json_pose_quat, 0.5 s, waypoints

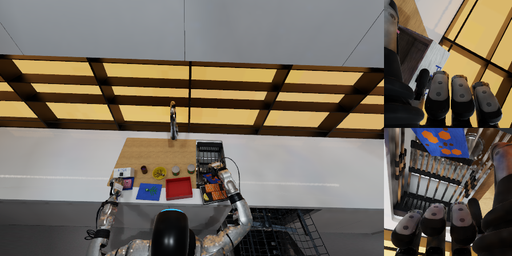R 391 -183 117, -4 16 -99, -98 -17 1, 52, tips -10 -63 143, -9 -130 145, 3 -82 91, 19 -84 92, 32 -91 84. L 320 392 91, 47 62 -62, 88 -32 35, 65, tips -9 62 141, -9 144 141, 6 89 85, 19 95 84, 32 100 78. Camera -66 -42 963, 71 -1 -71, 1 -100 3
{"right": {"position": [0.391, -0.183, 0.117], "rotation": [0.050, -0.762, 0.641, 0.069], "gripper": 0.052, "thumb": [-0.010, -0.063, 0.143], "index": [-0.009, -0.130, 0.145], "middle": [0.003, -0.082, 0.091], "ring": [0.019, -0.084, 0.092], "little": [0.032, -0.091, 0.084]}, "left": {"position": [0.320, 0.392, 0.091], "rotation": [0.098, -0.694, -0.575, -0.423], "gripper": 0.065, "thumb": [-0.009, 0.062, 0.141], "index": [-0.009, 0.144, 0.141], "middle": [0.006, 0.089, 0.085], "ring": [0.019, 0.095, 0.084], "little": [0.032, 0.100, 0.078]}}

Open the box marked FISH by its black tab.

{"right": {"position": [0.392, -0.183, 0.117], "rotation": [0.051, -0.763, 0.640, 0.071], "gripper": 0.054, "thumb": [-0.009, -0.064, 0.143], "index": [-0.009, -0.128, 0.145], "little": [0.032, -0.091, 0.085]}, "left": {"position": [0.342, 0.394, 0.094], "rotation": [0.101, -0.695, -0.574, -0.422], "gripper": 0.068, "thumb": [-0.009, 0.063, 0.141], "index": [-0.009, 0.143, 0.141]}}
